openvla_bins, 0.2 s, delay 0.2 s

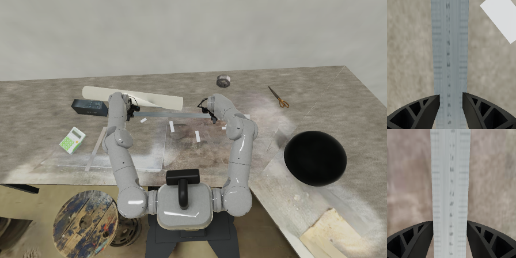R 143 -91 1436, 3 21 98, 3 -98 20, 31. L -411 -105 1456, 2 20 98, -3 98 -20, 31. Camera 1257, -2 -46 -89

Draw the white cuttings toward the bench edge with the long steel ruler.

128 136 124 122 128 128 0 128 136 124 123 127 128 0
